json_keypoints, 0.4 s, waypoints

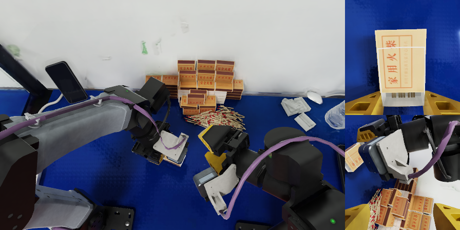R 173 -39 168, 45 76 -46, 39 30 87, 57. L 193 74 29, -12 -30 -95, -94 34 1, 32. Camera 18 -7 630, 44 10 -89, 11 -99 -6
{"right": {"points": [118.5, -130.6, 224.1, 157.6, -50.8, 134.7, 187.6, -27.5, 202.0]}, "left": {"points": [207.8, 110.1, 142.8, 168.4, 82.7, 29.7, 217.7, 64.8, 29.1]}}

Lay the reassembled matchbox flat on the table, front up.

{"right": {"points": [103.7, -152.2, 257.8, 139.8, -87.8, 155.4, 196.0, -80.9, 209.5]}, "left": {"points": [209.1, 108.6, 128.7, 176.7, 87.4, 12.6, 221.9, 72.2, 12.6]}}
